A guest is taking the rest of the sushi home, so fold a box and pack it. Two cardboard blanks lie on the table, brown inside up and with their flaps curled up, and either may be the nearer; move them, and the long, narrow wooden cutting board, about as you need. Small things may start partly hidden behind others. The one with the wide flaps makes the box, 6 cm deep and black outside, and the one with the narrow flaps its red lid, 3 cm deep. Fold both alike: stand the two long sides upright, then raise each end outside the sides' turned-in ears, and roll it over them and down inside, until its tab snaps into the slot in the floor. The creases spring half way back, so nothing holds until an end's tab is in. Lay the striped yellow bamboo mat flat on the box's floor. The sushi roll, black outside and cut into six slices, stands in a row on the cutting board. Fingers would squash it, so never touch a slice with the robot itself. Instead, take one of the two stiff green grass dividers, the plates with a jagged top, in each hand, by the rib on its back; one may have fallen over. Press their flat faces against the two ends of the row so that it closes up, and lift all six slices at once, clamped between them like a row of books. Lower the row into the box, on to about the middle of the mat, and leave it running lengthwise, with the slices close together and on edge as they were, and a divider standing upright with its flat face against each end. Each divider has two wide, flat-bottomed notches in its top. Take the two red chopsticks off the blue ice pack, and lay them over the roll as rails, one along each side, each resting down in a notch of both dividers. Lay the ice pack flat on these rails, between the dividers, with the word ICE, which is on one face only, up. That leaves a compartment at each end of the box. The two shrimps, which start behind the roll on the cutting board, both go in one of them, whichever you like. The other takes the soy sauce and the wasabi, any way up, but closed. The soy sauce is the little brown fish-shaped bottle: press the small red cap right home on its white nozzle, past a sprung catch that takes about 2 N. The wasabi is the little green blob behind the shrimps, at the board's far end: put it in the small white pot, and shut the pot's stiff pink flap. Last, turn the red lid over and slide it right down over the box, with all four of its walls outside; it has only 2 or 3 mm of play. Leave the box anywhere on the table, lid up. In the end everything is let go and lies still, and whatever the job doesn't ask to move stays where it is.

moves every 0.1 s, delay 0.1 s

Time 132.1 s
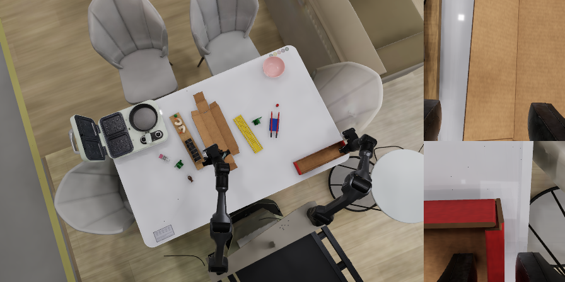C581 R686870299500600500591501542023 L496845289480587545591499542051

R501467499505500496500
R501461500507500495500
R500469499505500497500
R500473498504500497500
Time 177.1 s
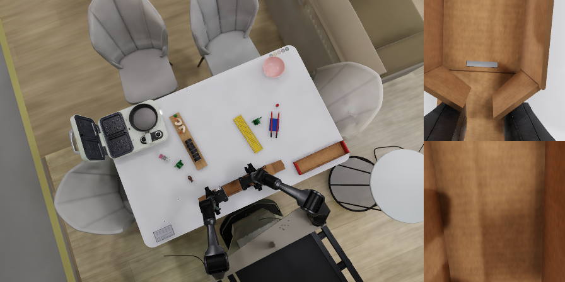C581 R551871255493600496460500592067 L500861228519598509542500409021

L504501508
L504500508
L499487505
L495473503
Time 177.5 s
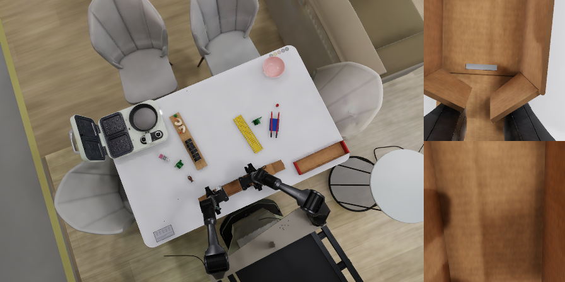C581 R551871255493600497460500592067 L501861229519598508542500409021

L490464500502497500500
L486461497502495500500
L483472495500488501500
L482483494499482502500
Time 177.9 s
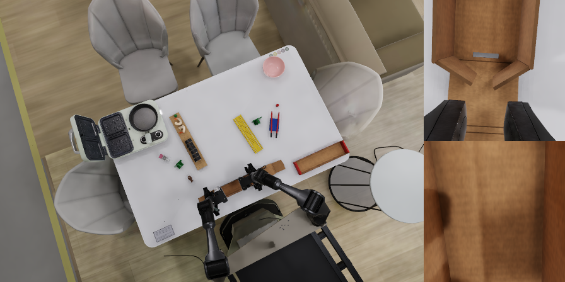C581 R551871255493600497460500592067 L499853228519598509543500410021

L481491495498478503494
L480494495498476503494
L480495494498475502495
L480496493498474502500
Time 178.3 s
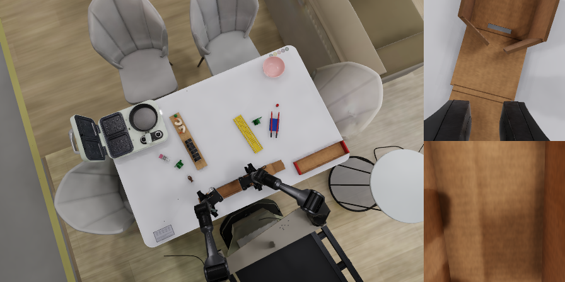C581 R551871255493600497460500592067 L492848226514598511563500422015

L481497493498475502500
L481499492497475502500
L482501492497475501500
L482502492497475501500
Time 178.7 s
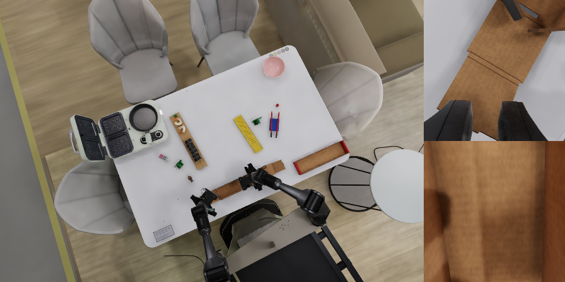C581 R551871255493600497460500592067 L486847224509599511582499442014

L483503493497475500495
L484504494497475500495
L485506494497475499500
L485507494497475498500
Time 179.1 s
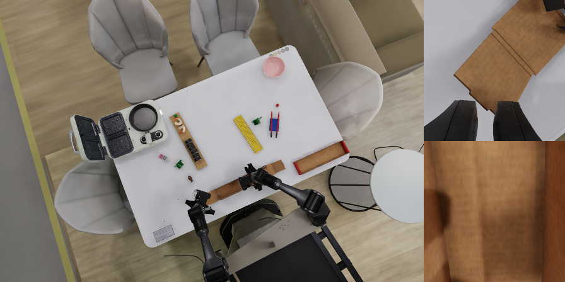C581 R551871255493600497460500592067 L481847221507599510594497466008

L485509494497475498500
L486511494496475497500
L486511494496475497500
L486511495496475497500
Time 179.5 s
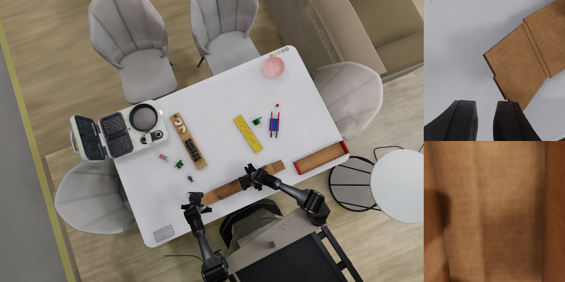C581 R551871255493600497460500592067 L476848219506599509600495492008

L487510495497474497500
L487510496497474497500
L488511496497475497500
L488512496497476497500
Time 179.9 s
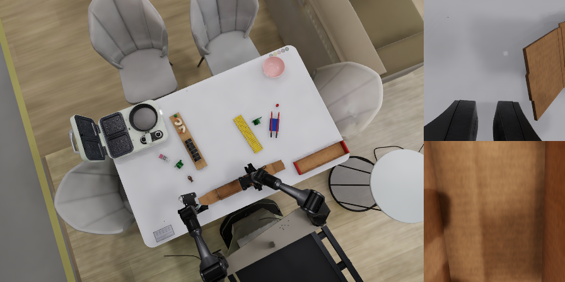C581 R551871255493600497460500592067 L472850217507600507598492516008

L490516498499480497492
L492521500500484497492
L495527501500491497500
L497528503501495497500
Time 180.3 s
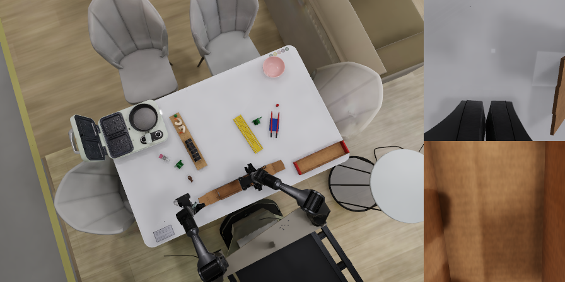C581 R551871255493600497460500592067 L469853215509599506592490538000

L499526503501497498500
L499518503
L499515502
L499514502
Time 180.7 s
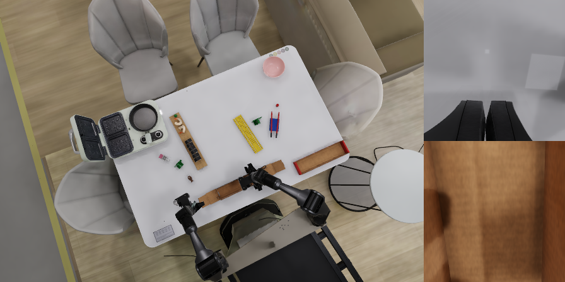C581 R551871255493600497460500592067 L469860215511599507590487542000

L500515501500500499500
L500515501
L499514502
L499513502501499499500
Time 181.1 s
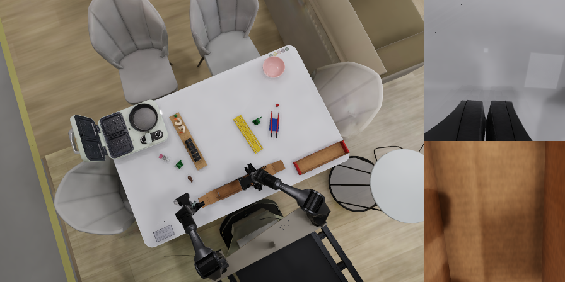C581 R551871255493600497460500592067 L469863215512599507590486542000

L499512501
L500510501
L500507501
L500505501
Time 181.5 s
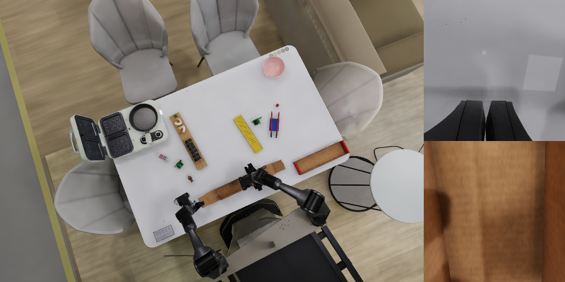C581 R551871255493600497460500592067 L469866216512599508590486542000

L499505500
L499505501
L499505501
L500505501
L500504501
L499504501
L500504501
L500504501
L499505501
L499505501
L500505500
L500507498499499499500
L500507498
L500507498
L500506499
L500505499
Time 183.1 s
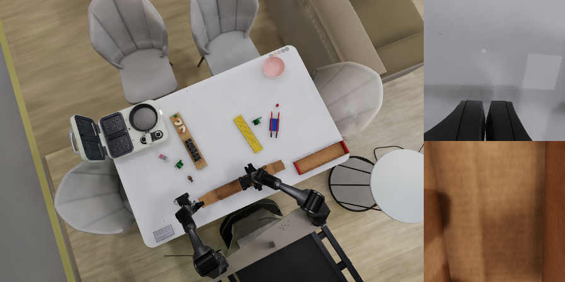C581 R551871255493600497460500592067 L469867215513599507590485542000

L500505500
L500505500
L500505500
L500505500
L500504500
L500504500
L500502500
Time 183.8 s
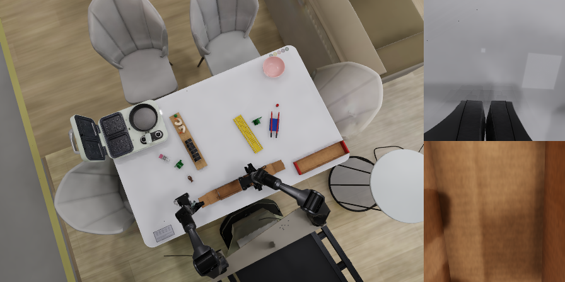C581 R551871255493600497460500592067 L469868215513599507589485542000

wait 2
L507499503501500498500
L513497506502500495500
L518493508503500492514
L520490508504501489507
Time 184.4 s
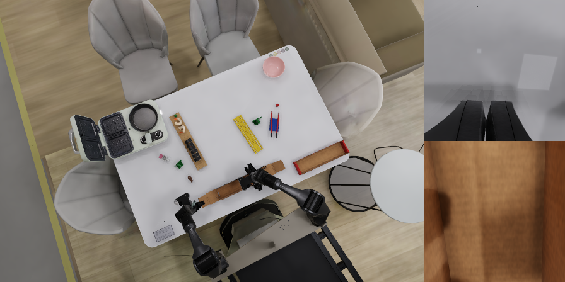C581 R551871255493600497460500592067 L470868216516598509588482543002

L521486508505501487509
L520482509507501485505
L518482510508501485516
L516483510509501484512
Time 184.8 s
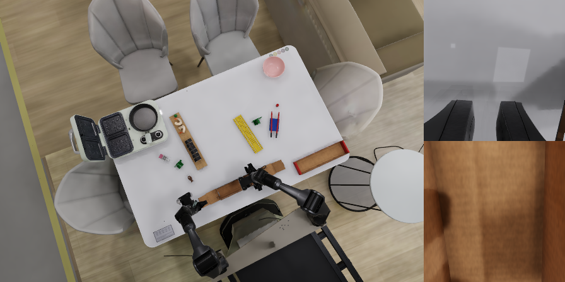C581 R551871255493600497460500592067 L476865218529595513585468542015

L517487510509501484519
L518489510509501483514
L520491511507501485514
L522491510505501486509
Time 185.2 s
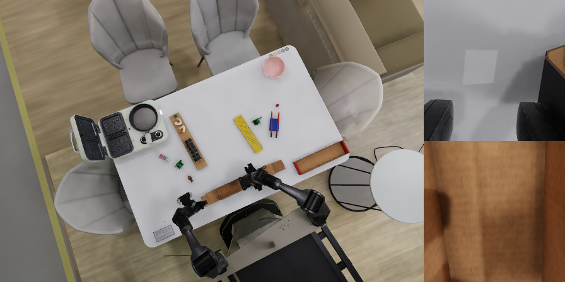C581 R551871255493600497460500592067 L480862221542588522579452538038

L524490509504501488507
L526488509503501490500
L528488509502502491500
L530487509502502491500
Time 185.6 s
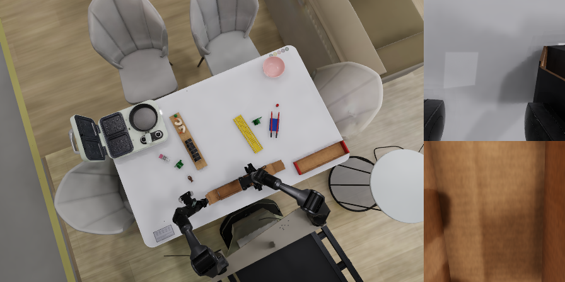C581 R551871255493600497460500592067 L484861224548584526575445536046

L530487508501501491500
L530487508501501492500
L529489508501500493500
L528491507500500494500
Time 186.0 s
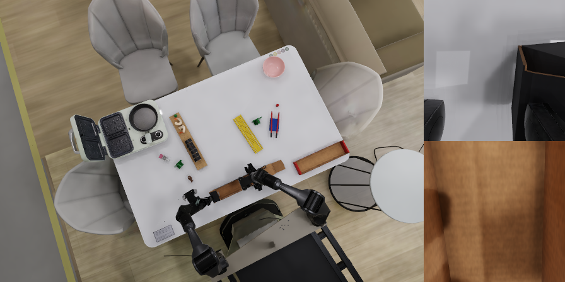C581 R551871255493600497460500592067 L490860226552581527574442534047

L527492507500500495500
L525493508500500496500
L525492508500500497500
L524492507
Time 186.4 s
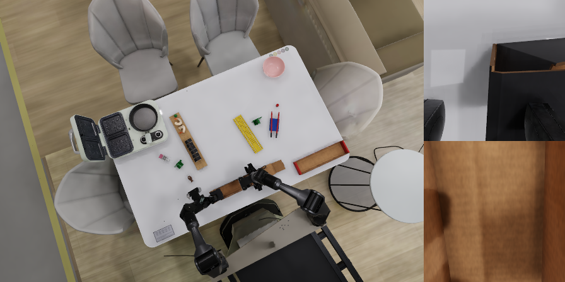C581 R551871255493600497460500592067 L495859229553581526573441534047

L524492508499500498500
L524492508498500499500
L524491508
L522490508499500500500
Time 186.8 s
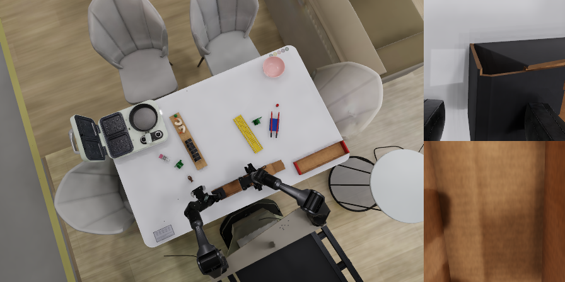C581 R551871255493600497460500592067 L501858231552582526574442536047

L519490508499500502500
L517490508499500503500
L513492507497500507500
L510494506496500510500
